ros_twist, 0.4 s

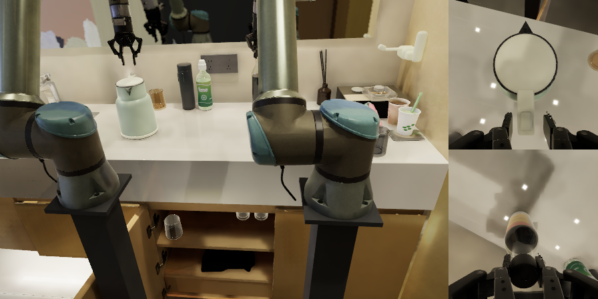R 761 -112 263, 15 9 -99, -52 85 0, 33. L 641 420 275, -20 -5 -98, -26 96 1, 40. Camera -611 -143 592, 86 13 -50, 12 -99 -6

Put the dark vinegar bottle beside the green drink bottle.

right_twist: {linear: {x: 0.058, y: 0.218, z: -0.016}, angular: {x: 0.00, y: -0.01, z: -1.29}}
right_gripper: {position: 0.000}
left_twist: {linear: {x: 0.000, y: 0.000, z: 0.000}, angular: {x: 0.00, y: 0.00, z: 0.00}}
left_gripper: {position: 0.040}
